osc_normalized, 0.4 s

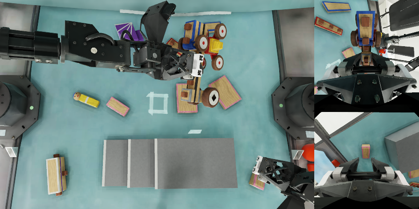R -196 -314 61, 0 0 -100, 43 90 0, 45. L 64 -89 172, 11 -76 -64, -27 -64 72, 31. Camera -131 8 668, 21 -1 -98, 0 -100 1

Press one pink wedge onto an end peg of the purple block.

[0.002, -0.003, -0.001, 0.000, 0.000, 0.000, -0.40, -0.076, 0.182, -0.232, 0.526, 0.190, 0.098, 1.00]
